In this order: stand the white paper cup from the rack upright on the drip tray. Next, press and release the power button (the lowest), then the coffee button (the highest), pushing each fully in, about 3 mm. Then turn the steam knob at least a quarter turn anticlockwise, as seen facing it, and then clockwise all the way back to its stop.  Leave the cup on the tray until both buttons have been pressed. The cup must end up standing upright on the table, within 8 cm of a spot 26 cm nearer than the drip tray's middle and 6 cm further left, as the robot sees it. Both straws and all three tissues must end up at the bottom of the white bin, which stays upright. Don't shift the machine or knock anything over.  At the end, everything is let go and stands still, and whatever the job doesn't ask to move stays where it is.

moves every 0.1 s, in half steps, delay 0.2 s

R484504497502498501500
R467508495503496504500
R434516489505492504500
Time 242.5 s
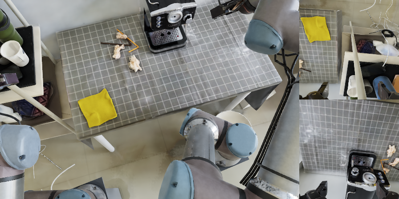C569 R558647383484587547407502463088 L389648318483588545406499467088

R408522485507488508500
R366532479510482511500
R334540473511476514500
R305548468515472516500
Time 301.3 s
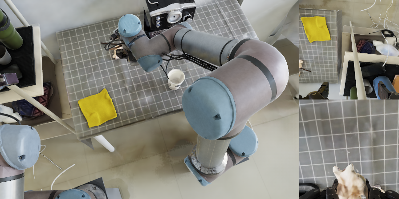C569 R479731391496598520402500481047 L389648318483588545406499467088

R628424421491552505490
R666430425488562506490
R693442429488566507490
R711462442488568507490
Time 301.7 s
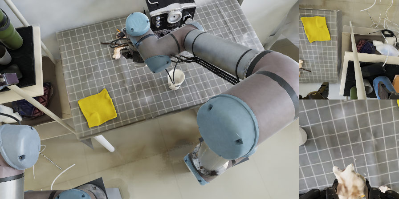C569 R489722383497598518400498497047 L389648318483588545406499467088

R722478452488568507490
R727492463488568507490
R731502470486566507490
R733508475486566507490
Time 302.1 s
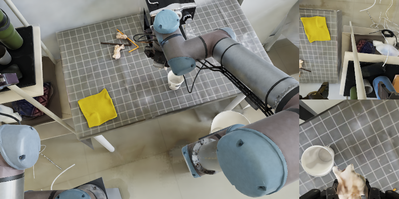C569 R513716377499599514403495525047 L389648318483588545406499467088

R734512478488564507490
R734514478488564507490
R734516478488564507490
R731518474488564507490
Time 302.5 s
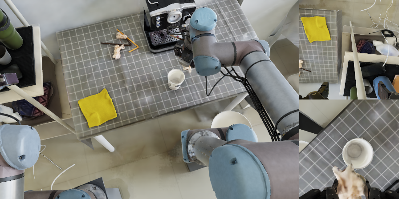C569 R542716374499600509414495551047 L389648318483588545406499467088

R731520470487566509490
R729526460487566509490
R727532450487568509490
R719542433487570509490
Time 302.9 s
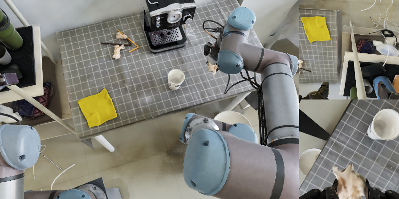C569 R570718372498600505431495572047 L389648318483588545406499467088

R712552421487572509490
R696568398487572509490
R682580380487574509490
R657596359487570509490
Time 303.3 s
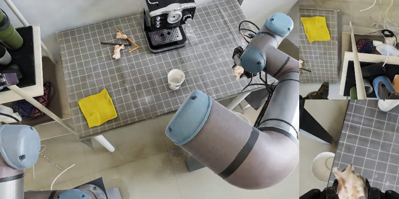C569 R597722366495600501455497589047 L389648318483588545406499467088

R633608344487568509490
R605632344488564507490
R585650348489558508490
R564676369490550506490
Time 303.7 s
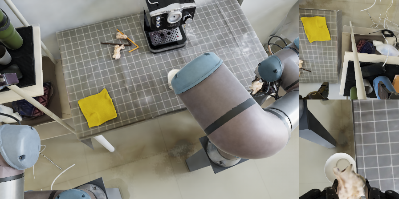C569 R618733350492600497483501599047 L389648318483588545406499467088

R550694389492544507490
R534710419493534506490
R521720441496526505490
R506728468496518503490
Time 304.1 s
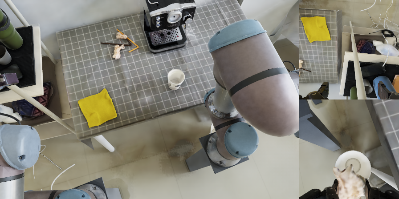C569 R628753334488599495505505600047 L389648318483588545406499467088

R497732488496512503490
R488734503499508502490
R482734514
R482732520
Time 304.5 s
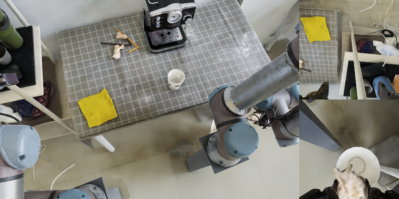C569 R631776329487599495514507599047 L389648318483588545406499467088

R480728524
R481704522
R482682520
R484642515
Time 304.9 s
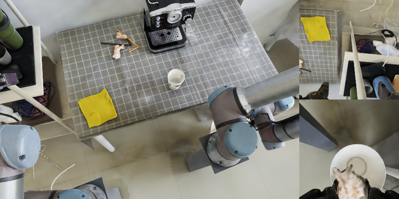C569 R630807332487599495516507599047 L389648318483588545406499467088

R486606511
R488568506
R491540505
R493522501
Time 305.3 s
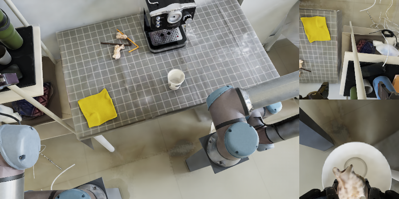C569 R629826334487599495516507599047 L389648318483588545406499467088

R495512502
R496506500
R496504500
R496502500
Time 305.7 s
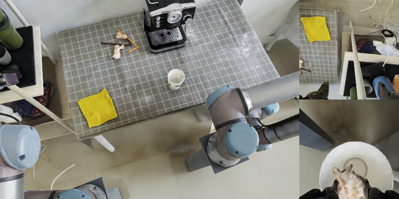C569 R629829334487599495516507599047 L389648318483588545406499467088

hold
hold
hold
hold
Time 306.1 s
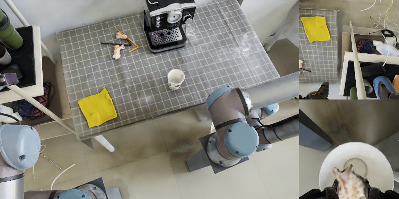C569 R628830334486599495516507599047 L389648318483588545406499467088

hold
R500514500
R500528500
R499564497
R499596497
R497640496
R497676496
R495704496
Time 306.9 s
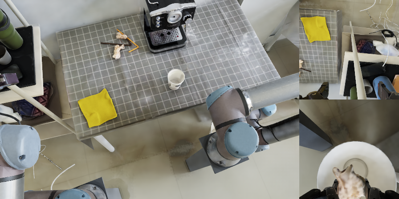C569 R628836334486599495516507599046 L389648318483588545406499467088

R495722496
R495732496
R495736496
R497738496
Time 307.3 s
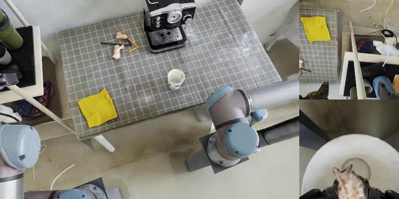C569 R628859334486599495516507599046 L389648318483588545406499467088

R497740496
R497736496
R497732496
R498708499
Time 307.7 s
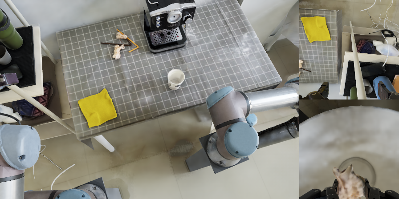C569 R627885334486599495516507599046 L389648318483588545406499467088

R498684499
R498642499
R498606499
R499568497
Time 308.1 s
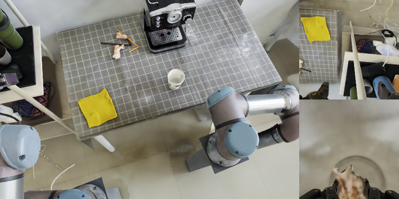C569 R627914333486599495516507599046 L389648318483588545406499467088

R501540498
R501522498
R501510498
R501504498
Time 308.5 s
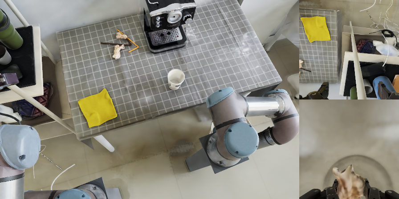C569 R627924333486599495516507599046 L389648318483588545406499467088

hold
hold
hold
R500500500498500499525
R500498500500500500525
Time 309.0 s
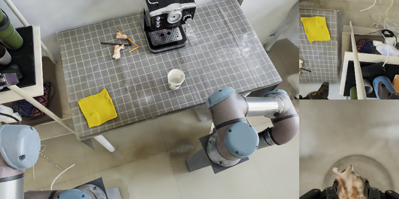C569 R627925333486599495516507599046 L389648318483588545406499467088

R499498502500500500525
R499498502500500500525
R499486502500500500521
R499474502500500500506
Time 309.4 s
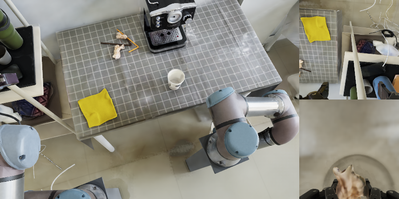C569 R627925333486599495516507599057 L389648318483588545406499467088

R502438501
R504408502
R504360502
R504324502
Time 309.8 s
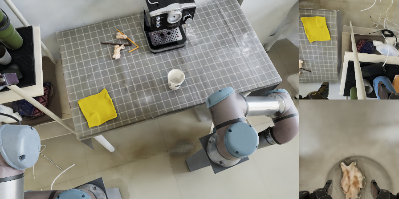C569 R627922333486599495516507599071 L389648318483588545406499467088

R504294500
R503274499
R503262499
R502256501
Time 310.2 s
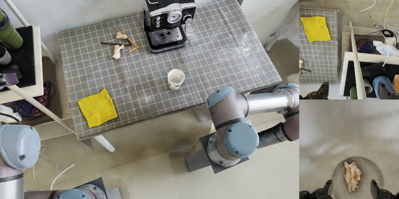C569 R627902333486599495516507599071 L389648318483588545406499467088

R501252498
R501252498
R503252495
R502252490
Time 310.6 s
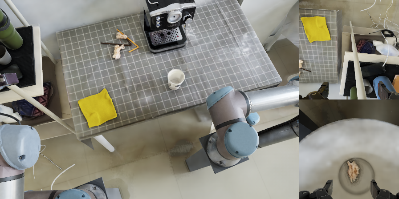C569 R627873333486599495516507599071 L389648318483588545406499467088

R504252486
R504254482
R504254478
R504254478
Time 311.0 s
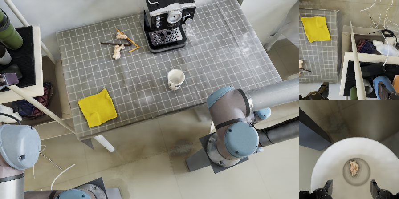C569 R628844333486599495516507599071 L389648318483588545406499467088

R503254475
R503254475
R500256476
R499256478
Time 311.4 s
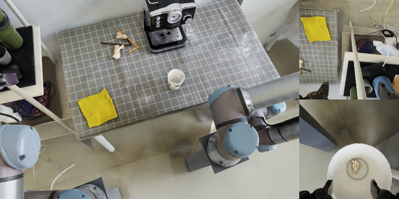C569 R629814330486599495516507599071 L389648318483588545406499467088

R493258488500496500500
R487258499501494498500
R477260520504488497500
R470262539505484494500
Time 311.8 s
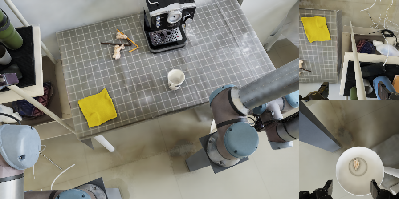C569 R630784328486599495515507599071 L389648318483588545406499467088

R458274571508476493500
R449284595510470489500
R432308625510464487500
R419328648514460484500
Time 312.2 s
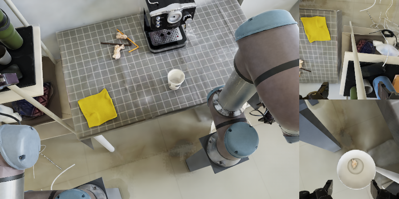C569 R627756332488599496509505599071 L389648318483588545406499467088

R393352657515454483500
R370372660517450482500
R340394648517446482500
R318412633519444483500
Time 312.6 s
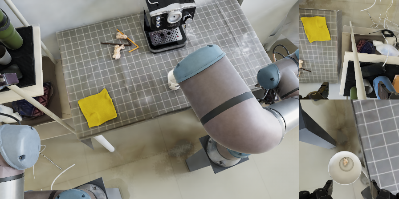C569 R618735349495600499493500600071 L389648318483588545406499467088

R299430613519444483500
R284442597519444483500
R273456579520446481500
R266466564518448480500
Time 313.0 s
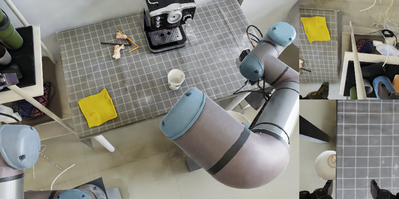C569 R598724366502600506470495595071 L389648318483588545406499467088

R261474553517448482500
R259482543517450482500
R257486538517450484500
R256490535517450484500
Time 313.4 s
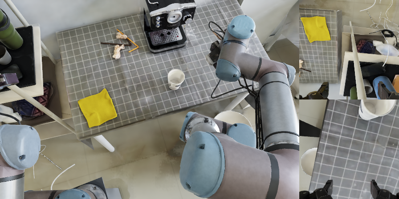C569 R570719375508599514449492585071 L389648318483588545406499467088

R254494534517450484500
R253498536517450484500
R253506541517450484500
R254514543517450484500
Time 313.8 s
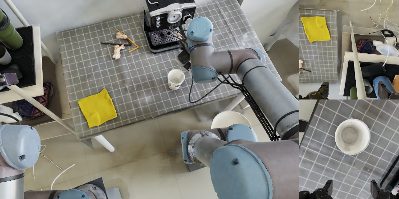C569 R541718379511597523431491572071 L389648318483588545406499467088

R257524551517450484500
R260530555517450484500
R261540562517450484500
R264548565517450484500
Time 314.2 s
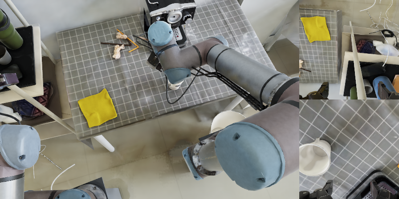C569 R516719384512594531419492558071 L389648318483588545406499467088

R270556571517450484500
R275560573517452484500
R299558569516456485500
R323554562513462486500
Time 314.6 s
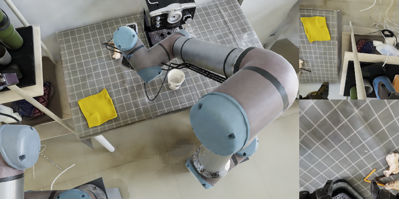C569 R484725393511591540407495537071 L389648318483588545406499467088

R362544548510470489500
R396534537508478493500
R433522524504486495500
R461512517504490497500
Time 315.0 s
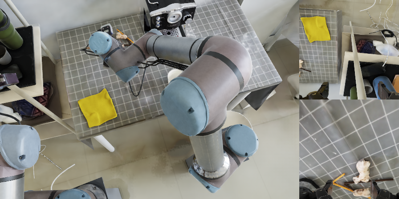C569 R464730400509588547402499522071 L389648318483588545406499467088

R480506510
R490502506
R496500505
hold
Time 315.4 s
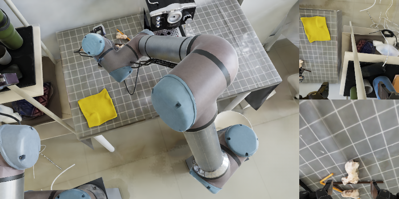C569 R456733402508587549401500516071 L389648318483588545406499467088

hold
hold
hold
hold
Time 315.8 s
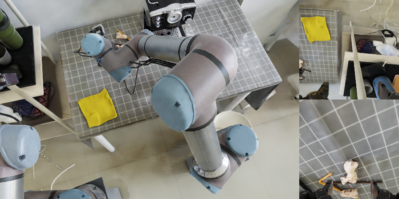C569 R455733403508587549401500515071 L389648318483588545406499467088

hold
R503512508500502500492
R503522517500502500492
R503550535500502500492
R506572549
R507584552
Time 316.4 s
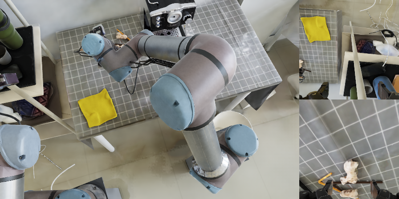C569 R456734404508587549401500515068 L389648318483588545406499467088

R506590547
R504580537
R505568527
R503546517
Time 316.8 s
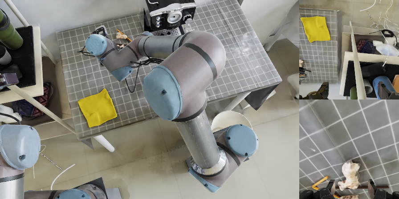C569 R456743409508587549401500516063 L389648318483588545406499467088

R502530510
R500516504
R501508503
R499504502
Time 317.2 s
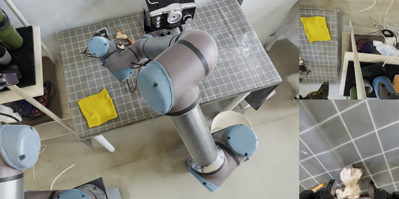C569 R457750412508587549401500516063 L389648318483588545406499467088

hold
hold
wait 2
R501500498500500500460
R501500498500500500460
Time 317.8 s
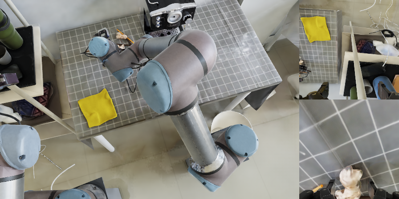C569 R456751412508587549401500516063 L389648318483588545406499467088

R501500498500500500460
hold
R501500498500500500460
R501500498500500500465
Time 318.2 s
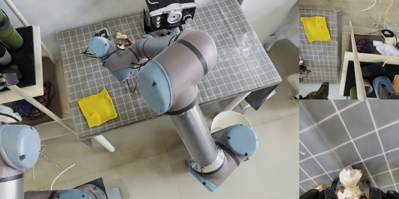C569 R456751412508587549401500516043 L389648318483588545406499467088

R501500498498500499476
R501500498498500499476
R501500498498500499476
hold
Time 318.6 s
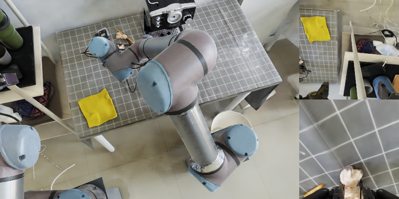C569 R456750412508587549401500516025 L389648318483588545406499467088

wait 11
R500494500
R499490497
R498462490
R496436485
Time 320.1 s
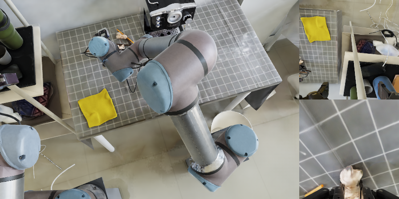C569 R457750412508587549401500516025 L389648318483588545406499467088

R495406478
R494386471
R495394473
R495408478
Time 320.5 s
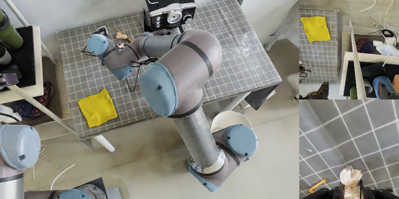C569 R457744410508587548401501516025 L389648318483588545406499467088

R496436485
R495458491
R495476496
R496486498
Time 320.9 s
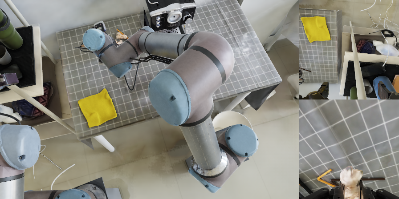C569 R456734408508587548401501516025 L389648318483588545406499467088

R497490501
R497492501
R497494501
R497496501
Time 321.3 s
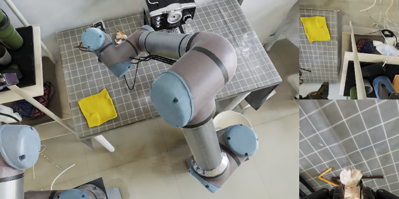C569 R456732407508587548401501516025 L389648318483588545406499467088

hold
hold
hold
hold
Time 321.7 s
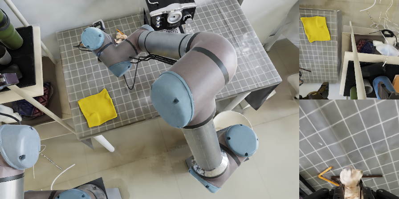C569 R456731407508587549401500516025 L389648318483588545406499467088

hold
R511496492
R521490483499502502490
R546474460496508503490
R568462441494512504490
R599444416490518506490
R625430395488522507490
R648420379487526509490
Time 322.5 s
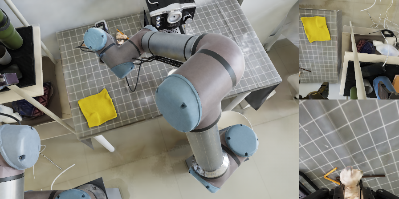C569 R460728403508587548402500518025 L389648318483588545406499467088

R661416370485528508490
R678420372484530510490
R689426377484532510490
R702440390482534509490
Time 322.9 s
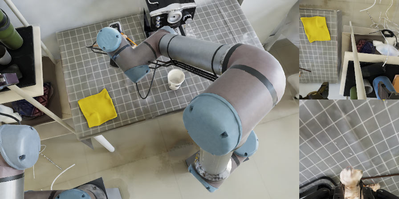C569 R476718390510590542404497528025 L389648318483588545406499467088

R711452400482534509490
R720470418481534511490
R727484432481534511490
R731502452483532512490
